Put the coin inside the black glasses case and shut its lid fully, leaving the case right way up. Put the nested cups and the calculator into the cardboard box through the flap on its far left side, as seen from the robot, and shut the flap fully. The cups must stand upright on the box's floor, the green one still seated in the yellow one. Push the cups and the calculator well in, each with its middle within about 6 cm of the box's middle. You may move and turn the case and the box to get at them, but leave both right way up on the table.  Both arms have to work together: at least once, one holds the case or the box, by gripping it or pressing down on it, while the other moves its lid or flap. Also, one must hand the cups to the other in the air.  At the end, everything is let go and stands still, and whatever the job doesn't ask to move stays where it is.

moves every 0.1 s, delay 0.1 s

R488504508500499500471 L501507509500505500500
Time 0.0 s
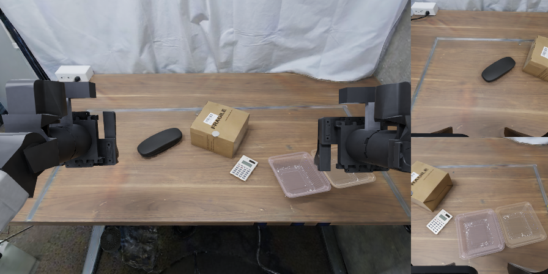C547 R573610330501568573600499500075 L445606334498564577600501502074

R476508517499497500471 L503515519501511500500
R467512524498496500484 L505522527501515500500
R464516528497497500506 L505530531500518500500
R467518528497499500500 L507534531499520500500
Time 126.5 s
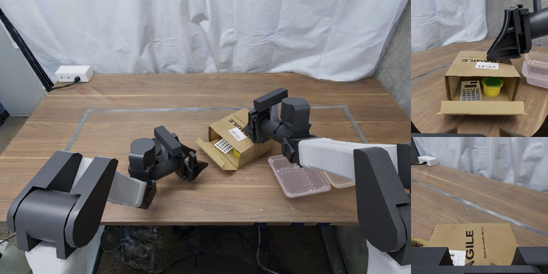C547 R538640388452532582585496552026 L499652367580514559559499420060

R496513492494498500500 L498518494
R496513492494498500500 L508506501502502500500
R496513492494498500500 L519502508502502500500
R496513492494498500500 L527502514
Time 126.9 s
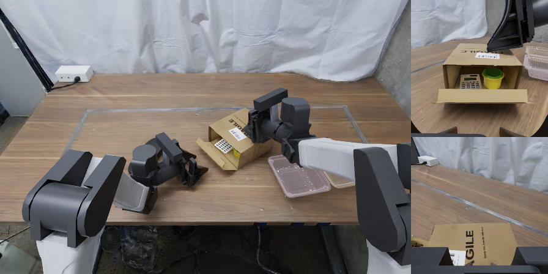C547 R538640388452532582585496552026 L500656367580514559559500419060

R496513492494498500500 L531502516
R496513492494498500500 L530504513497501501500
R496513492494498500500 L524508511494500502500
R497513492494498500500 L514514506493499502500
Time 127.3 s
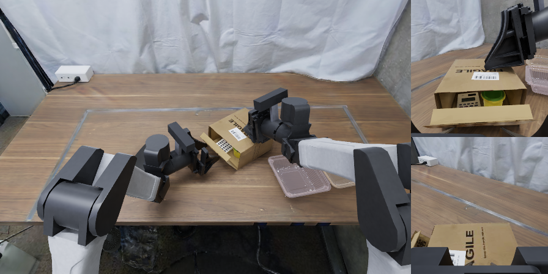C547 R538640388452532582585496552026 L510650374582508557557505418060

R496513492494498500500 L512517505493499502500
R496513492494498500500 L512519504493499502500
R496513492494498500500 L513518504493499502500
R496513492494498500500 L513518503493500502500
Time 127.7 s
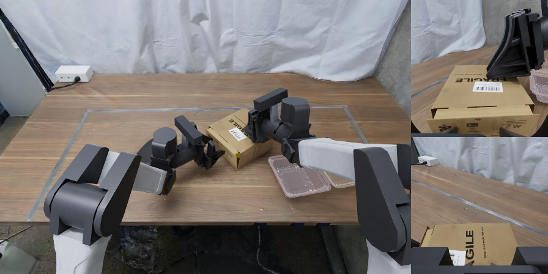C547 R538640388452532582585496552026 L513648377581509558558504418060

R496513492494498500500 L512518502494500502500
R497513492494498500500 L510520502494500502500
R496513491494498500500 L510521501494500502500
R495513491493497500500 L512521501494500502500
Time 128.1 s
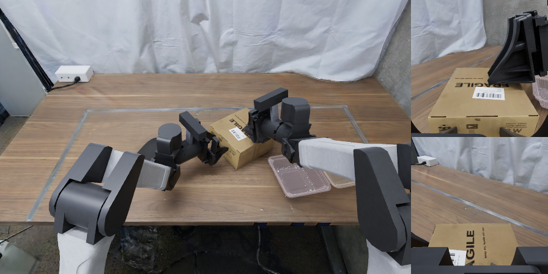C547 R538640388452532582586496551026 L515647379581510558558503419060

R494513490493497500500 L513520501495500502500
R493513490493497500500 L512520500495500502500
R492513489493496500500 L510520499496500502500
R491513489494496501500 L509520498496500502500
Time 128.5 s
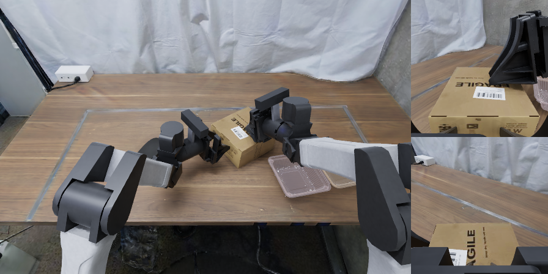C547 R539639389454532582586495550026 L517647380581510557558502418060

R491513489493496501500 L509520498496500502500
R490513489494496501500 L509520497496500502500
R490513489494496501500 L508520497496500502500
R490513488493496501500 L508520497496500502500
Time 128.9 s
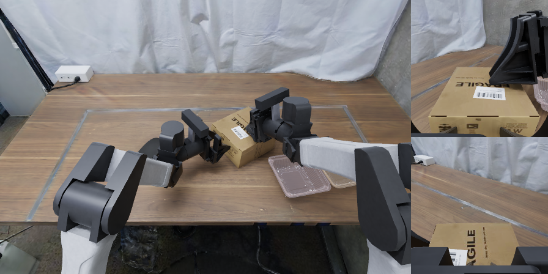C547 R539639389454532583586495550026 L517647381581510557557502418060

R490513488494496501500 L508520497496500502500
R490513488493496501500 L508520497496500502500
R490513488493496501500 L508520497496500502500
R490513488494496501500 L508520497497500502500
R490513488494496501500 L497519491497499502500
R490513489494496501500 L486518486496499502500
R490499488494496501500 L476514478496499503500
R490485488494496501500 L468505474497500502500
R490472488494496501500 L464477476
R490458488495496501500 L463455478505501500500
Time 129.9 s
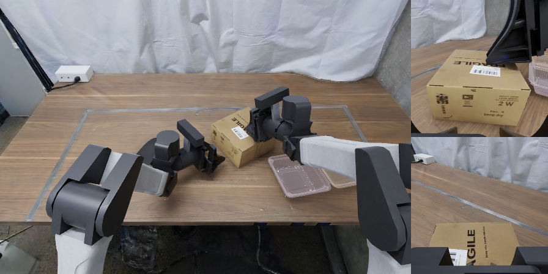C547 R539640389454535582586496550026 L511654374580517558559497419060

R497446479498496501500 L466446477505502500500
R505434473502496502500 L469449473503503501500
R508430475507497503500 L481474477499504502500
R508428485513498503500 L491500482496504502500
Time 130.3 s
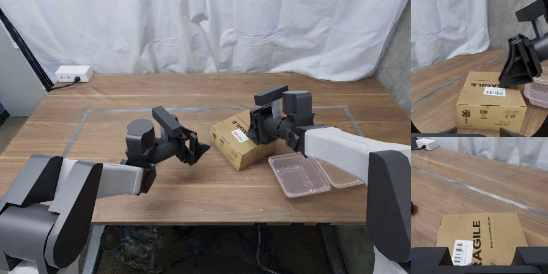C547 R539639380452549573585504553026 L500633370579509561561503421060

R508429496517499503500 L499519486493504503500
R507433502519499503500 L500526487492503503500
R506435505519499503500 L500523489494502503500
R505434506520499503500 L500520490495502502500
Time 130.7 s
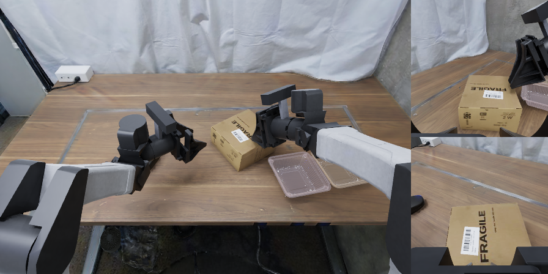C547 R541636373452552571585507553026 L498631368580510560560502420060

R504432508521499503500 L500516492496502502500
R504430508522499503500 L500509496
R504430509522499503500 L501504499
R503432511522499503500 L500503500
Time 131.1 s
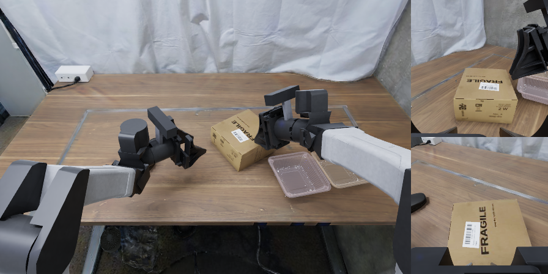C547 R543635371452553570585508553026 L498634366580514558558501419060

R502435513522499503500 L500502500
R501437514522499503500 L500502500
R500438514522499503500 L500502500
R500437515522499503500
